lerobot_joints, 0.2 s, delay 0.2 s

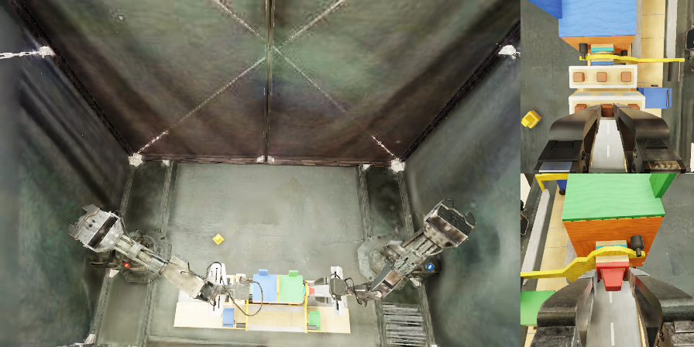R joints 47 -18 66 -100 41 132, -122 -167 114, 1 87 -49, 100 -1 0, 30. L joints -27 -5 22 12 59 -31, -131 119 156, 6 -30 -95, -100 1 -7, 13. Camera -224 7 1240, 44 1 -90, 3 -100 0
{"right_j1.pos": 47.2, "right_j2.pos": -17.6, "right_j3.pos": 65.9, "right_j4.pos": -100.4, "right_j5.pos": 41.2, "right_j6.pos": 132.4, "right_grip.pos": 56, "left_j1.pos": -26.8, "left_j2.pos": -5.1, "left_j3.pos": 21.6, "left_j4.pos": 12.5, "left_j5.pos": 58.8, "left_j6.pos": -31.1, "left_grip.pos": 24}

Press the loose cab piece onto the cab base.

{"right_j1.pos": 47.6, "right_j2.pos": -17.4, "right_j3.pos": 66.2, "right_j4.pos": -100.3, "right_j5.pos": 40.4, "right_j6.pos": 132.5, "right_grip.pos": 0, "left_j1.pos": -25.8, "left_j2.pos": -5.3, "left_j3.pos": 22.7, "left_j4.pos": 13.1, "left_j5.pos": 57.5, "left_j6.pos": -30.8, "left_grip.pos": 0}
